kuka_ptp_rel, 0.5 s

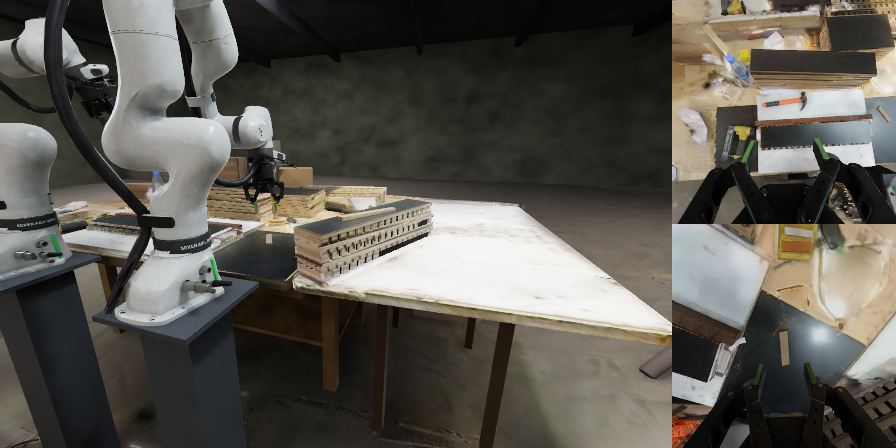R joints 11 -6 -7 -155 -2 152 -21, 412 -248 115, 4 0 -100, 48 -88 2, 64. L joints 4 -63 7 -160 1 125 11, 347 332 403, 48 -2 -88, -2 -100 1, 91. Camera -503 -818 355, 91 30 -27, 31 -95 0

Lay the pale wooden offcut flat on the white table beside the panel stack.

R: PTP_REL {A1 0.11, A2 1.87, A3 0.27, A4 1.24, A5 0.18, A6 -0.28, A7 -0.40}
R: GRIP(64.9)
